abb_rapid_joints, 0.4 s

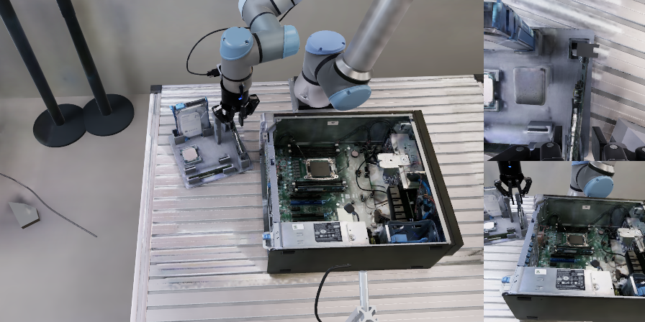R joints 16 -105 134 -120 -90 -92, 221 -286 141, 0 0 -100, -31 95 0, 29. Camera 1026 -316 1158, -55 3 -83, 6 100 0
MoveAbsJ [15.9,-105.3,134.1,-119.6,-89.6,-92.4], vmax, fine, tool0;
g_MoveTo 28.8;

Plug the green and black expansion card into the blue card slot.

MoveAbsJ [15.2,-105.4,135.1,-120.6,-89.6,-90.1], vmax, fine, tool0;
